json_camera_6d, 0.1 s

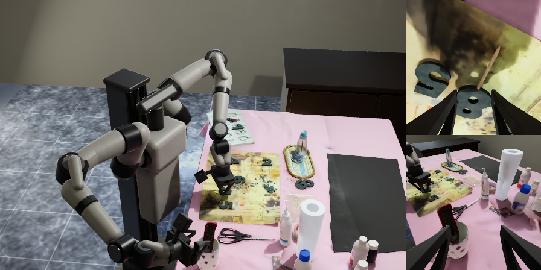R -9 306 1414, 70 -15 70, 69 40 -60, 57. L 76 216 1891, 0 82 57, -32 -54 78, 39. Base. Camera 1285, 0 -83 -56
{"right": {"position": [-0.009, 0.306, 1.414], "rotation": [0.185, -0.903, -0.387, 0.690, 0.400, -0.604], "gripper": 0.057}, "left": {"position": [0.076, 0.216, 1.891], "rotation": [-0.949, 0.178, -0.261, -0.316, -0.539, 0.781], "gripper": 0.039}, "base": [0.000, 0.000, 0.000]}

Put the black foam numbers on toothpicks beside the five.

{"right": {"position": [-0.009, 0.307, 1.413], "rotation": [0.186, -0.904, -0.386, 0.688, 0.400, -0.605], "gripper": 0.058}, "left": {"position": [0.080, 0.219, 1.895], "rotation": [-0.946, 0.187, -0.266, -0.325, -0.535, 0.780], "gripper": 0.029}, "base": [0.000, 0.000, 0.000]}
